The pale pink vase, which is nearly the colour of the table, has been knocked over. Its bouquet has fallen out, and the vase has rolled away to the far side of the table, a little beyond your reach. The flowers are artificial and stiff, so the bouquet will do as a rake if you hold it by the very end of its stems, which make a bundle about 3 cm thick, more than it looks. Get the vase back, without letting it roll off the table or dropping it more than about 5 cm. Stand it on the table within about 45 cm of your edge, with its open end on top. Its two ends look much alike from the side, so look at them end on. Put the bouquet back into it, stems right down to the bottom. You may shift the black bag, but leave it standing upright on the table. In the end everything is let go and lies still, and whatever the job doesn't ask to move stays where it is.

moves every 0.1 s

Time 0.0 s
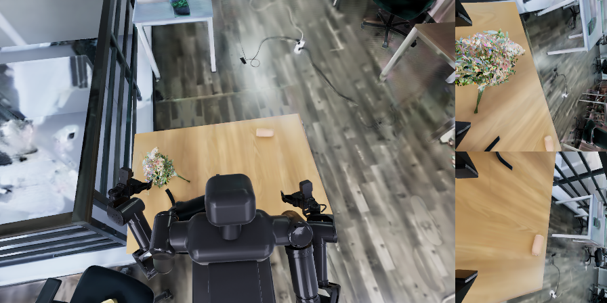C562 R572794361471557577594502534108e574763235 L388793376529557577594500465107e420790273

L500501503500501501500e499500501
L501504510499503506500e495499503
L503508521498506512500e489498506
L507512531498509517500e484496509
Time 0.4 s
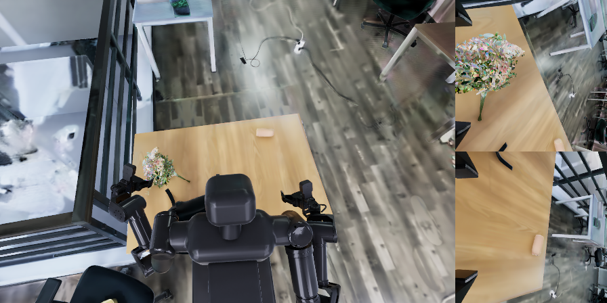C562 R572794361471557577594502534108e574763235 L388796381525561575591511460107e417789275

L511516538498513522500e481495511
L517520541498516526500e478493512
L523524543498520529500e476491513
L530530540498523531500e475489514
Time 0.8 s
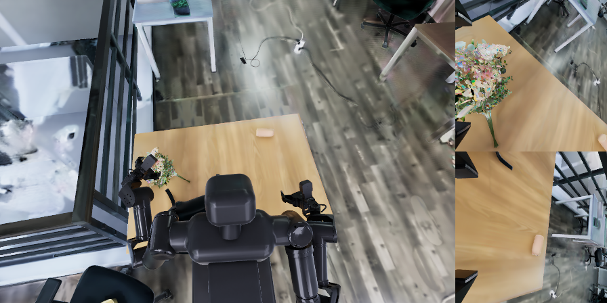C562 R572794361471557577594502534108e574763235 L394804398515570569568544441107e408786280

L535536535498526532500e474487514
L539543526498529532500e474486512
L540549516498531531500e475485511
L539556503496532529500e477484510
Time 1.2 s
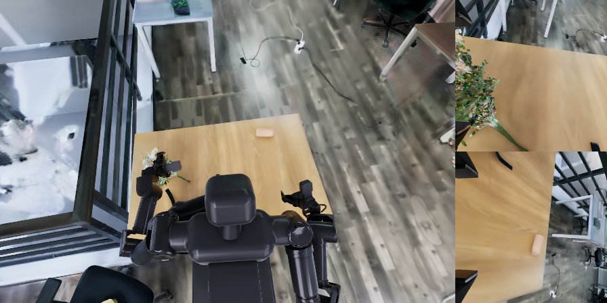C562 R572794361471557577594502534108e574763235 L409821407509576565513563424107e398781285

L534560490495531526500e478484509
L527559480494530522500e481485507
L520556472493527518500e484486505
L512547471493522514500e487488504
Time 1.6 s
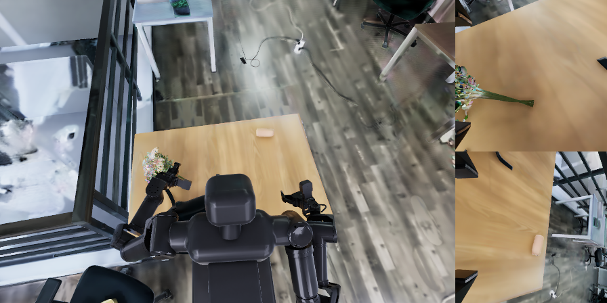C562 R572794361471557577594502534108e574763235 L418843399509582556464555425107e391775287

L506536474494516510500e490491503
L502521484497509505500e494494502
L501509494499504502500e498498501
L500502499
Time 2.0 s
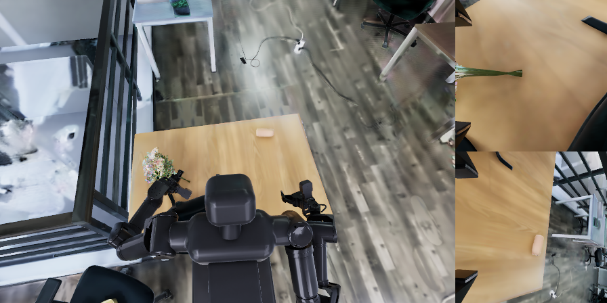C562 R572794361471557577594502534108e574763235 L419851393509585552451549428107e388773288

hold
hold
hold
L500501502500500500478
L500502503500500500478
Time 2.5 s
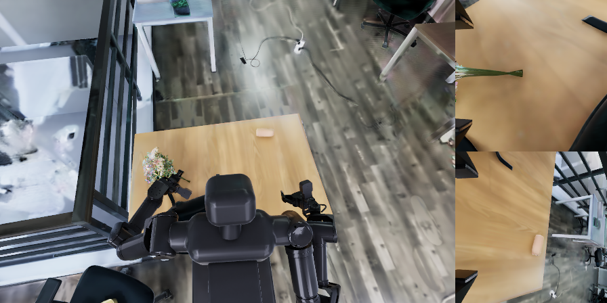C562 R572794361471557577594502534108e574763235 L419851393509585552451549428097e389773288

L500503504500500500482
L500504504500500500495
L500504504500500500478
L500503504500500500478
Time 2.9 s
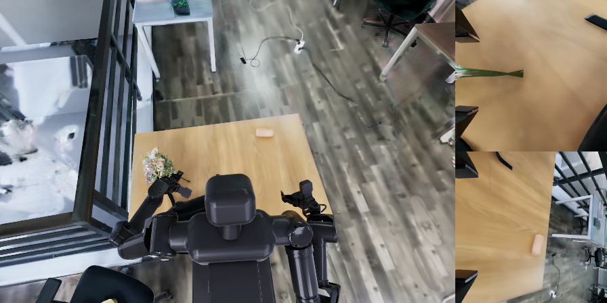C562 R572794361471557577594502534108e574763235 L419852395509585551451549428074e389774289

L500503504500501500484
L500503503
L500504503500500500486
L501504503500500500486
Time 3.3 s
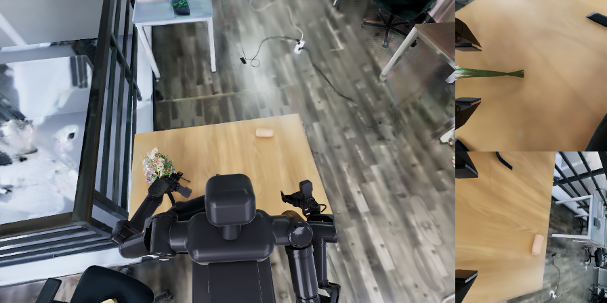C562 R572794361471557577594502534108e574763235 L418854396509585551451549428057e390774291

L501504503500500500490
L500503504
L501504503
L501504503
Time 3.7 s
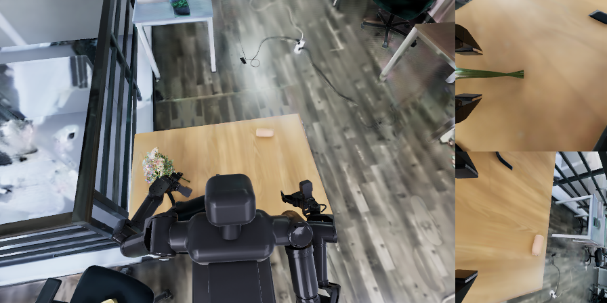C562 R572794361471557577594502534108e574763235 L418855397509585551451549428051e391775292

L501504503
L501504503
L501504503
L501504503
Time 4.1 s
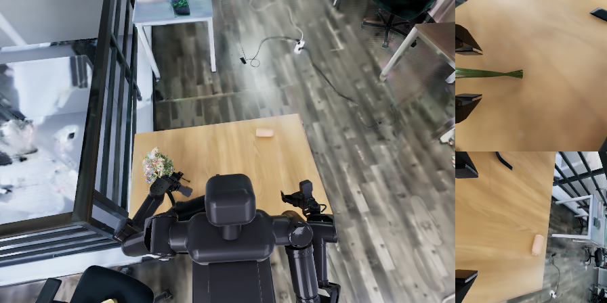C562 R572794361471557577594502534108e574763235 L419857398509585551451549428051e392776293

L501504503
L501504503
L501504502
L501504503
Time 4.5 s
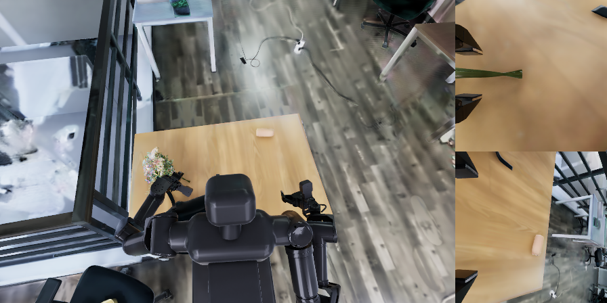C562 R572794361471557577594502534108e574763235 L419858399509585551451549428051e393776294

L501504503
L501504503
L501504503
L501504503
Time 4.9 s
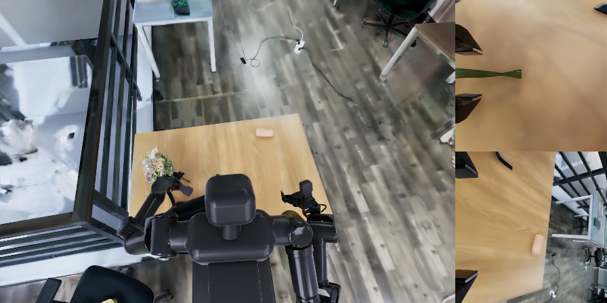C562 R572794361471557577594502534108e574763235 L419860400509585551451549428051e394777296

L501504502
L501504502
L502504503
L502504503
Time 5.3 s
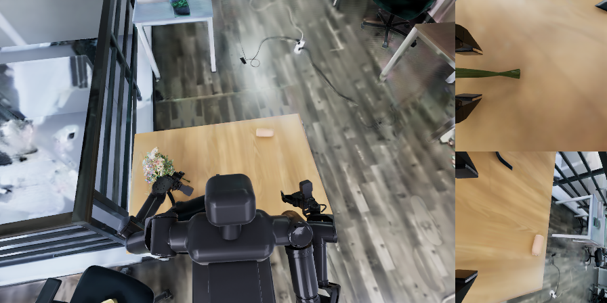C562 R572794361471557577594502534108e574763235 L419861401509585551451549428051e395777297

L501504503
L501504503
L501504503
L501504503
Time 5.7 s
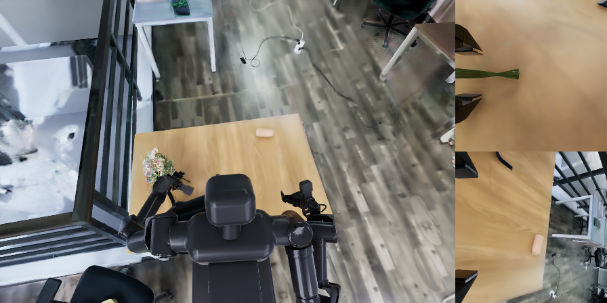C562 R572794361471557577594502534108e574763235 L419863402509585552451549428051e396778298

L501504502
L501505502
L500500500
L500500500
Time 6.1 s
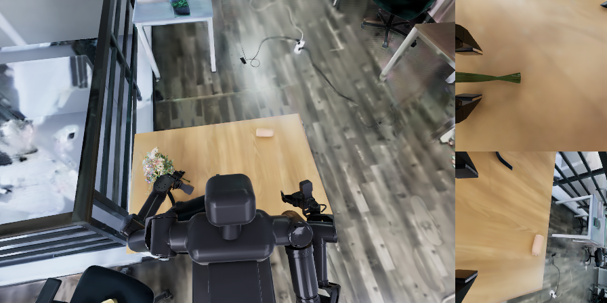C562 R572794361471557577594502534108e574763235 L419863403509585552451549428051e397778299

hold
hold
hold
hold
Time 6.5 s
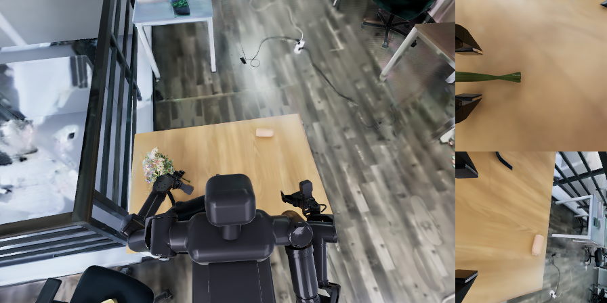C562 R572794361471557577594502534108e574763235 L419863403509585552451549428051e397778299

R495502503 L501500500501500500460
R490503506501498500500 L500500500501500500460
R486503508501497501500e521495505 L500501499500500500460
R487504508501497501500e526493505 L500501499500500500476
